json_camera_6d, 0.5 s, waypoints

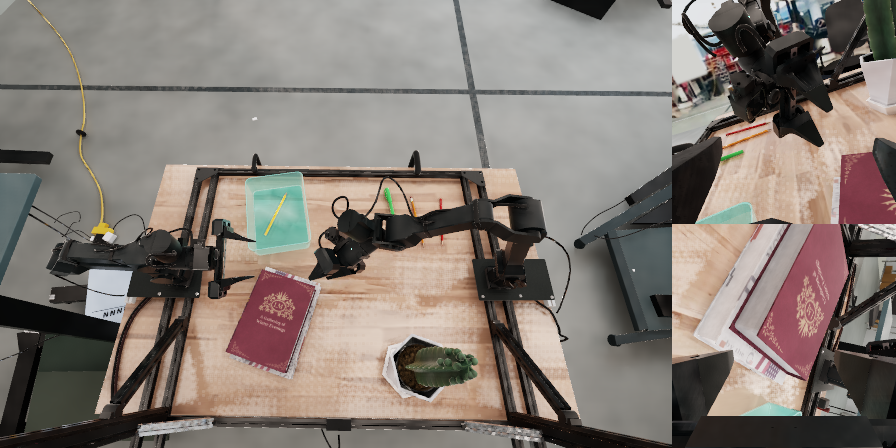R -37 138 809, -73 60 34, -50 -13 -86, 80. L -207 85 754, 100 2 2, -2 99 -10, 80. Camera 916, 0 -43 -90
{"right": {"position": [-0.037, 0.138, 0.809], "rotation": [0.471, 0.793, -0.388, -0.497, -0.125, -0.859], "gripper": 0.080}, "left": {"position": [-0.207, 0.085, 0.754], "rotation": [0.019, -0.099, -0.995, -0.022, 0.995, -0.099], "gripper": 0.080}}

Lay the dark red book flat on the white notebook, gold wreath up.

{"right": {"position": [-0.028, 0.121, 0.784], "rotation": [0.471, 0.794, -0.384, -0.504, -0.115, -0.856], "gripper": 0.080}, "left": {"position": [-0.207, 0.085, 0.754], "rotation": [0.020, -0.100, -0.995, -0.023, 0.995, -0.101], "gripper": 0.080}}
